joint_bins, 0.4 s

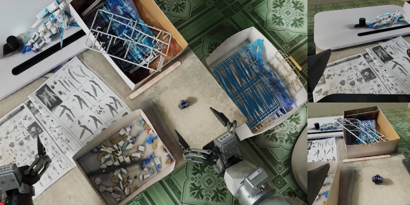R joints -101 70 29 128 16 -12 3, 421 -204 385, 95 15 -27, 16 -99 0, 101. L joints 77 -79 -30 -116 -10 25 5, 540 197 384, 95 -16 -26, -16 -99 2, 101. Camera 220 -14 1245, 30 -13 -94, -40 -92 0

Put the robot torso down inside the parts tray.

139 125 130 116 134 116 125 147 128 128 128 128 128 128 128 255
